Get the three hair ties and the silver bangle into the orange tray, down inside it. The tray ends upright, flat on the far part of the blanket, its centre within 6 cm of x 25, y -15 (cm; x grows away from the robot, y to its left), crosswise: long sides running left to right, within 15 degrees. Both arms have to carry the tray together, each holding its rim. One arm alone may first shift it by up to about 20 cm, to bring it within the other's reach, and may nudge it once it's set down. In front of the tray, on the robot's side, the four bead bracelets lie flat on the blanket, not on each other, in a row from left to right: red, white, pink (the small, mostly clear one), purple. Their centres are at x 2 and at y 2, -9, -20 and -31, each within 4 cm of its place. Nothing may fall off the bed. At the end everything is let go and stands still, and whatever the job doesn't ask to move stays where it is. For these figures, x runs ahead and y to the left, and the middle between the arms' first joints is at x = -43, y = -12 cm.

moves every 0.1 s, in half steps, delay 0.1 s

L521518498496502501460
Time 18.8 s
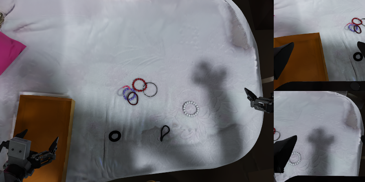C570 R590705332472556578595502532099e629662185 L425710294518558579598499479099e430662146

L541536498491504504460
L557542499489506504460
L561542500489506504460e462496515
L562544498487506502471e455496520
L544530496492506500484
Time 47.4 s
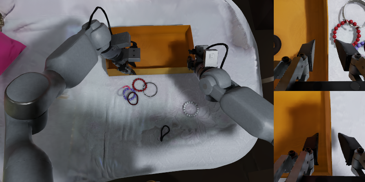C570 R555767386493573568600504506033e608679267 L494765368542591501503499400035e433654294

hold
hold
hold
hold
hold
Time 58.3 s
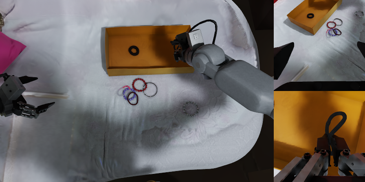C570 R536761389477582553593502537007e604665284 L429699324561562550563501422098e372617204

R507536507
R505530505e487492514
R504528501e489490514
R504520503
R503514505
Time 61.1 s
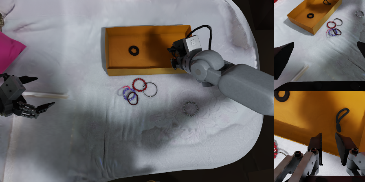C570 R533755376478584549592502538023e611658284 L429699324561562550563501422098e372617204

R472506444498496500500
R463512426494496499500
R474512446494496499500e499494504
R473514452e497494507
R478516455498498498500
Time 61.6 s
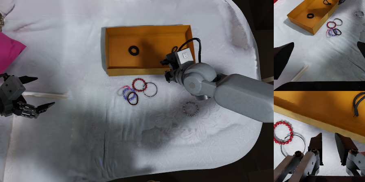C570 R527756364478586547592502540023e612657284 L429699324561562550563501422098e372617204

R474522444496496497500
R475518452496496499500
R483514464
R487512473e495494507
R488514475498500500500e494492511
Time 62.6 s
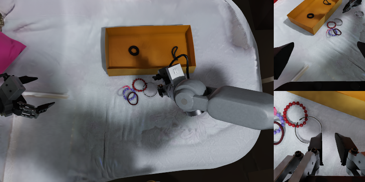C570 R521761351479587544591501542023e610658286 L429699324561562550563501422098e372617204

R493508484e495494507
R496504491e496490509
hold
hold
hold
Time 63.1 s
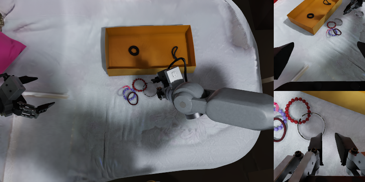C570 R520763349479587544591501542023e609657287 L429699324561562550563501422098e372617204

hold
R493520507
R489540516
R494554521498500498500
R498558522
R498548522
R501544516
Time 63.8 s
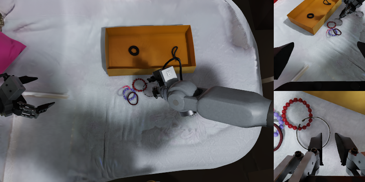C570 R516772353478587543590502543023e603661288 L429699324561562550563501422098e372617204

R504526509
R506512501
R504504501498500500477
R502504498500500500477
R504502501500500500486
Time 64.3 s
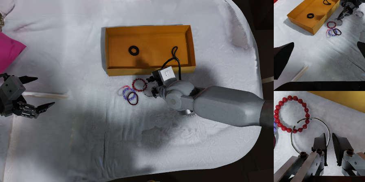C570 R516776355478588543591502542014e600662289 L429699324561562550563501422098e372617204

hold
R502502498
hold
R500484498
R500466498
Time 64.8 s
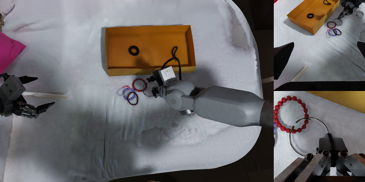C570 R516776355478588543591502542003e600662289 L429699324561562550563501422098e372617204

R497430504
R494404509
R490402508
R489412506
R491450502
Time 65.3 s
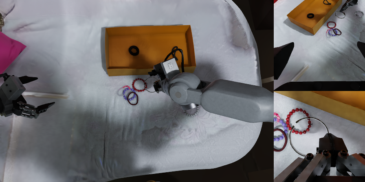C570 R517759354479588542591501542003e606656289 L429699324561562550563501422098e372617204

R495478505
R500496502
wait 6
R500488522
R501476545504500501498
R503478570507502503498
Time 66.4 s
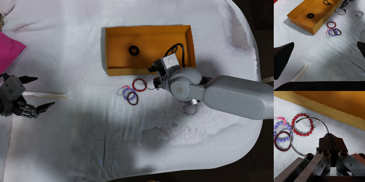C570 R516754357478588543590502543003e607653290 L429699324561562550563501422098e372617204

R506494576507500503498
R509502579508500502498e477484522
R511500557e482482519
R510508555504502499498
R504520562504502501498
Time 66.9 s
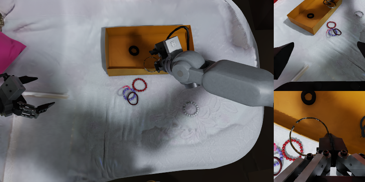C570 R517751372476585547590502543003e603650294 L429699324561562550563501422098e372617204

R508522577506502501498
R512516553
R512536535504502499498
R503554525
R503564515
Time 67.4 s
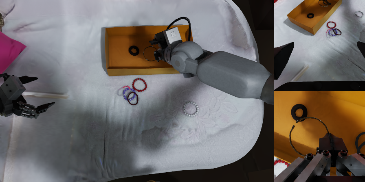C570 R516755386475582551591502542003e596651297 L429699324561562550563501422098e372617204

R510554514
R508538512
R507532505
R504530501
R502528498
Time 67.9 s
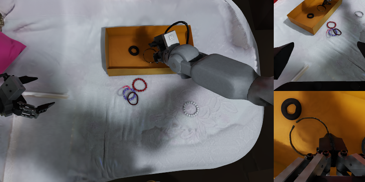C570 R516766389475582551591501542003e589656297 L429699324561562550563501422098e372617204

R502526498
R502522500
R502522498
R502522498
R503520496
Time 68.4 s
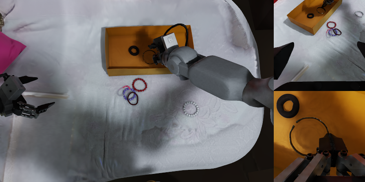C570 R516770390475582551591501542003e586658297 L429699324561562550563501422098e372617204

R504512499500500500518
R502508498500500500518
R503506496500500500515
R503508496500500500505
R503508496
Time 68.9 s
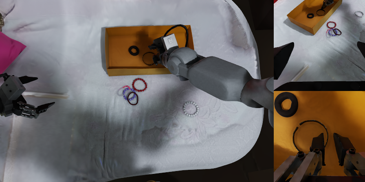C570 R516771390475582551591502542019e586659297 L429699324561562550563501422098e372617204

R503506496
hold
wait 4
R501478496
R503456493
R498420487
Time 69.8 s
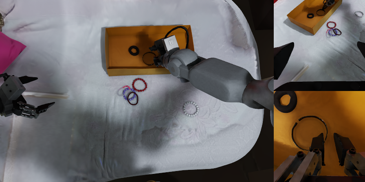C570 R518771388476583551591501542019e588658296 L429699324561562550563501422098e372617204

R492396480
R476418457500504502500
R465450440498508502500
R460474431495508503500
R466488434496510501500
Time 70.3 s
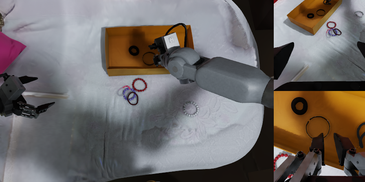C570 R517755381479583551593500538019e598653296 L429699324561562550563501422098e372617204

R468498433496510501500
R463502430496510501500
R465504430496510501500
R461506429498510502500
R464510432496510501500e485542481
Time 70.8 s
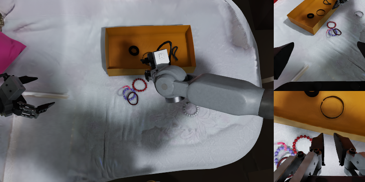C570 R510755363485585551596501527019e597658293 L429699324561562550563501422098e372617204

R465514430496510501500e482546478
R468514435496512501500
R468516435496512501500
R469514439496510501500
R474514446496508501500
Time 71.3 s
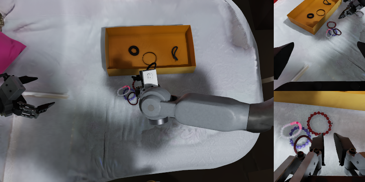C570 R504759347491586550599501516019e592667289 L429699324561562550563501422098e372617204

R478510455498508502500
R483510462498506502500e485526485
R484508468498504500500e487522485
R491502484
R490498490
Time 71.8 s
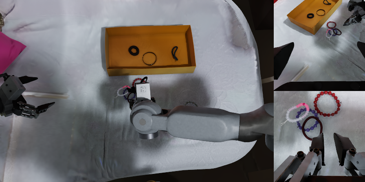C570 R500763336494587548599501511019e588673286 L429699324561562550563501422098e372617204

R494500491500504502500
R490502486
R490502486498502500500
R490500486500504500500
R490502486
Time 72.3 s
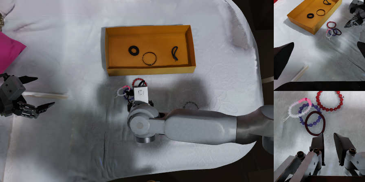C570 R499763334495588548600501508019e587674285 L429699324561562550563501422098e372617204

R494502489
R497500495
Re497494507
Re497492507
R496496501
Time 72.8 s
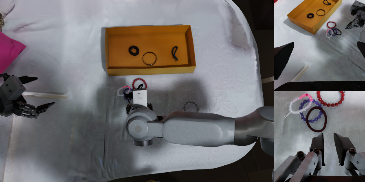C570 R498764332495588548600501507019e586675285 L429699324561562550563501422098e372617204

R495496503
R498496502
hold
hold
hold
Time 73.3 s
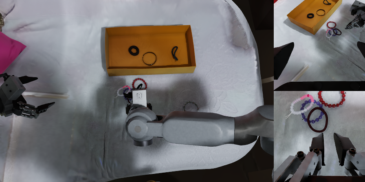C570 R498764332495588548600502508019e586674285 L429699324561562550563501422098e372617204

hold
R500522510498506500500
R498544522498510500500
R501554527498512500500
R505556525500510498500
R506548522500506498500
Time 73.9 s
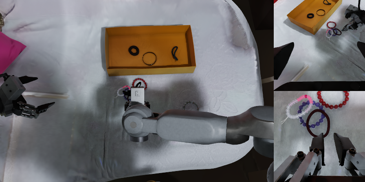C570 R497771336497588548600502502019e581676285 L429699324561562550563501422098e372617204

R507542518
R506526509
R506512501
R501506496500500500481
R501504496500500500481
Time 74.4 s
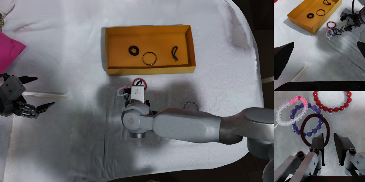C570 R497776339499588548600502500016e578678284 L429699324561562550563501422098e372617204

R501504494498500500488
R501504496
R501504496
hold
R500482498
R500464500
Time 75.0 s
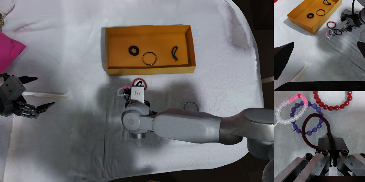C570 R498777338499588547600501500004e578678284 L429699324561562550563501422098e372617204

R497430506e518492503
R495408507e521486508
R491406506
R491414504
R495448505
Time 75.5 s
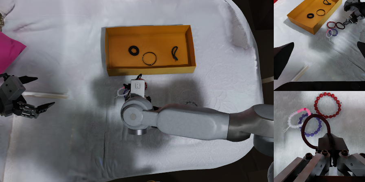C570 R498760338500588547600501499004e582675286 L429699324561562550563501422098e372617204

R495478505
R500496502
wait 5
R513494519502496500496
R525490537504492501496
R538486554504490501496
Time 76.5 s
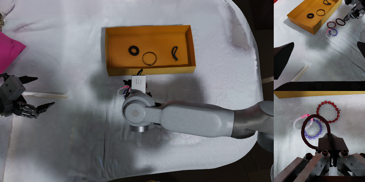C570 R498756339498588547600502501004e584673287 L429699324561562550563501422098e372617204

R540486559504488501496
R539486561504488501496
R541492561504488499496
R545496564506488499496
R545498560504490501496
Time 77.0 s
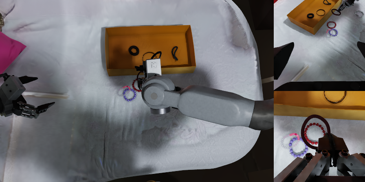C570 R507753353492587549599502513004e594666289 L429699324561562550563501422098e372617204

R548502558502490498496
R547502564504488499496
R547504562504488499496
R552504559504488499496
R549504560504488499496
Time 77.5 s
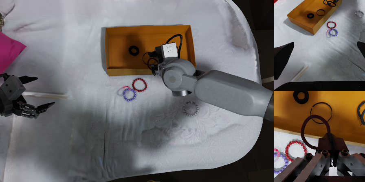C570 R517752369485585551597503524004e601660290 L429699324561562550563501422098e372617204

R549504560504490499496
R545518560504490499496
R544532557502490498497
R545538551502492498497
R530548536
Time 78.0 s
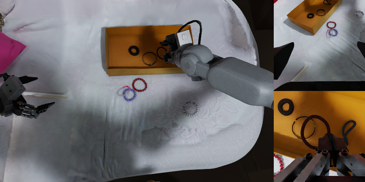C570 R527755384478583552593503536004e603655291 L429699324561562550563501422098e372617204

R515554519
R503558505
R506550503498498498497e474508507
R509538506e478504508
R507528505
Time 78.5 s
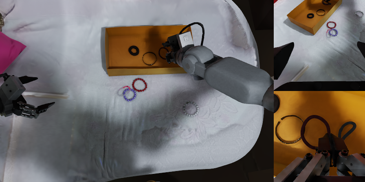C570 R529766389477582552593502537004e598658293 L429699324561562550563501422098e372617204

R503522505
R500522500
R501524496
R500522498
R502524498
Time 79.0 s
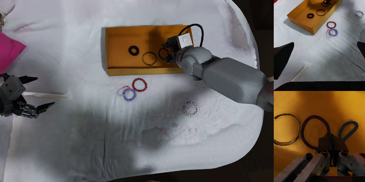C570 R529770390478582552593502537004e595659293 L429699324561562550563501422098e372617204

R502520498
R503514496500500500521
R501508496500500500521
R501508496500500500517
R501506496500500498505
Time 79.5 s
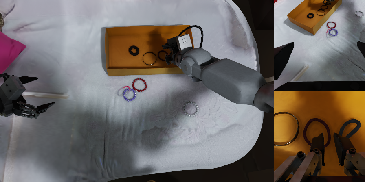C570 R530772391478582552593502537021e594660293 L429699324561562550563501422098e372617204

R501506496
R499504496
R499504496
hold
hold
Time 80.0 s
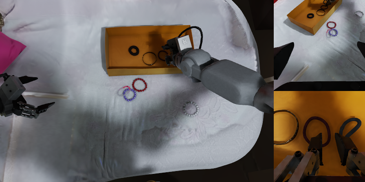C570 R530773390478582552593501537023e594660293 L429699324561562550563501422098e372617204

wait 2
R501474496
R503450493
R497416485500498502500
R488394475500496502500
R468420457498490502500
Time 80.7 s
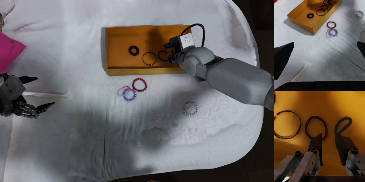C570 R532766387480583552593500537023e599657292 L429699324561562550563501422098e372617204

R449456445496486501500
R449480437494486501500
R456490441496488499500
R458498441496488497500
R455504436494486497500e494486511
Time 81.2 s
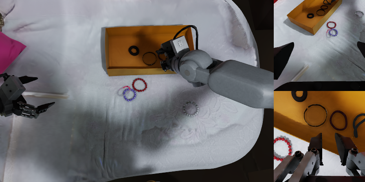C570 R522755374475585547589501546023e606652292 L429699324561562550563501422098e372617204

R470504457496492499500e493482513
R475508469498492500500
R476514467498492498500
R469516459496492497500
R473516462496492499500
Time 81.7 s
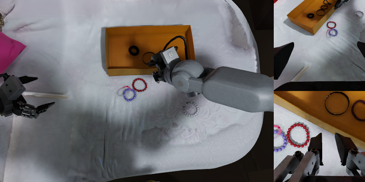C570 R515757364473586543585501552023e604651293 L429699324561562550563501422098e372617204

R483512472496494499500e489486512
R490514480e489484514
R490508490
R492508490500498500500
R494508491
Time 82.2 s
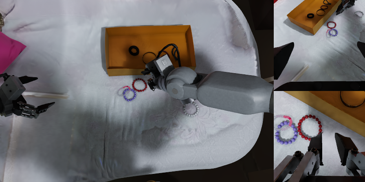C570 R510761357472587540583501556023e601650295 L429699324561562550563501422098e372617204

R492510488498496500500e490490508
R492510488e488488512
R495506495
hold
hold
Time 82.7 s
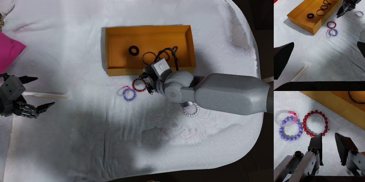C570 R508763354471588538582502558023e599649296 L429699324561562550563501422098e372617204

R502498502
R502498502
R502500502
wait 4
R494518511
R486538520500502500500
R488552522
R490554520
R494548519500502498500
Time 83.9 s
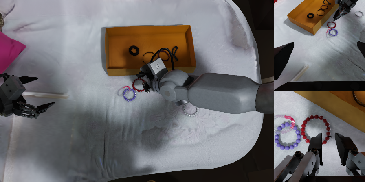C570 R505768357471588538582502557023e594652297 L429699324561562550563501422098e372617204

R495540517
R499526506
R502510502
R502504498500500500477
R500504498500500500477
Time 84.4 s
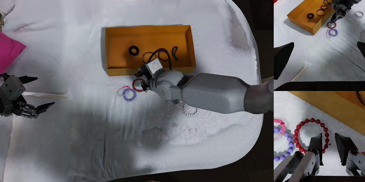C570 R504775361472588539583501556023e588656297 L429699324561562550563501422098e372617204

R501504496500500500485
R501504496500500500492
R499502496500500500492
R501502496498500500492
R500480498
R500458498
R497428506
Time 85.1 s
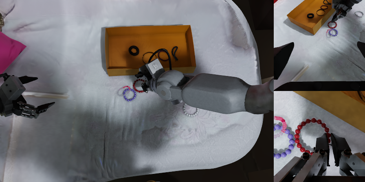C570 R504775360472588538583502556009e589656297 L429699324561562550563501422098e372617204

R490410508
R489438506
R491472504
R498496500
R499496504
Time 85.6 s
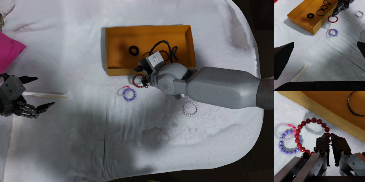C570 R504763360472588538583502556009e594650299 L429699324561562550563501422098e372617204

R497496504
R498496502
R500496502
R499496504
R499496504
R500498502
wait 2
R484502487
R468506474500498500491
R446510453500494502491
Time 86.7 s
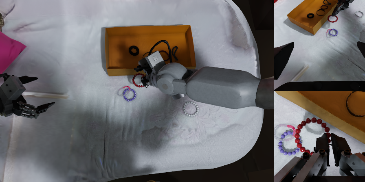C570 R503762360473588539583501556009e593650299 L429699324561562550563501422098e372617204

R441512446
R447512447500496500491
R447512447500494500491
R445514447498494500491
R447514449498494500491
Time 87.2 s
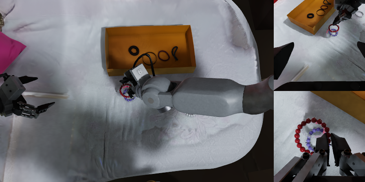C570 R490764349471588538581501559009e586654299 L429699324561562550563501422098e372617204

R449518449
R454522452500496500491
R465522459
R482528476
R490534486500498500491
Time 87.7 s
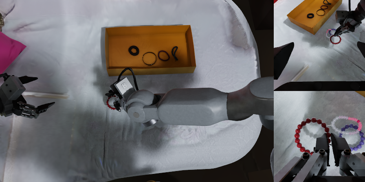C570 R478767339469588537579502562009e579659298 L429699324561562550563501422098e372617204

R490536486
R494530489
R498524491
R501522494e498522487
R503522496e499522485
